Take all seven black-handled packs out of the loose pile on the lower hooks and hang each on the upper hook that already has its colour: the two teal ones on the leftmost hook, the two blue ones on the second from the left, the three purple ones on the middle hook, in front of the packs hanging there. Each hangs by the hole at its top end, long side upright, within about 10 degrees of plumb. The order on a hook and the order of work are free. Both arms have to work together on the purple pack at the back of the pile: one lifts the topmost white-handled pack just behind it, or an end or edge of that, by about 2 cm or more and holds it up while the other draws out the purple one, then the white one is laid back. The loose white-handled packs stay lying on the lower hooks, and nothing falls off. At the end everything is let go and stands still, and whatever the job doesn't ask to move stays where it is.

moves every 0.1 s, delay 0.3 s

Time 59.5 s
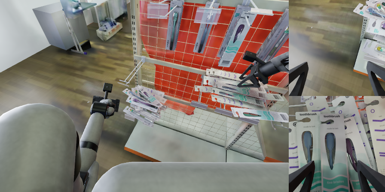C546 R613612378454584527551500586061e614561276 L449656386488566575598521497089e457604268

R501500497494498498500
R499499499497499499500e499490505
Re501492502
hold
R502497501
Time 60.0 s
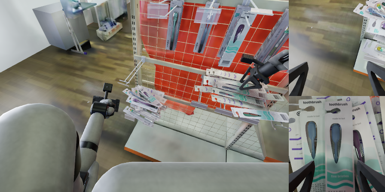C546 R614614375457589516548508587061e613559279 L449656386488566575598521497089e457604268

R501497501
hold
hold
hold
R502502503503500499500
